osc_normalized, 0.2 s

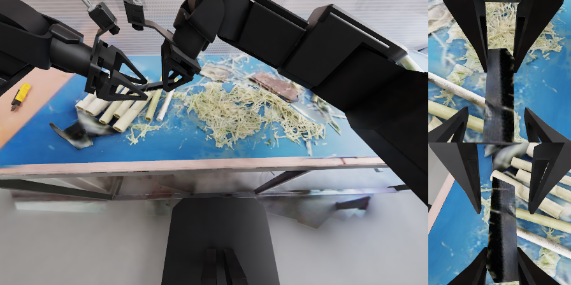R 504 147 117, -19 64 -75, 96 29 1, 31. L 490 209 114, 20 -65 -73, -96 -29 -1, 62. Base. Camera 219 26 305, 50 0 -86, 0 -100 -1

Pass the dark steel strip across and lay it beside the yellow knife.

[0.000, 0.000, 0.000, 0.000, 0.000, 0.000, 1.00, 0.000, 0.000, 0.000, 0.000, 0.000, 0.000, -0.21, 0.000, 0.000, 0.000]
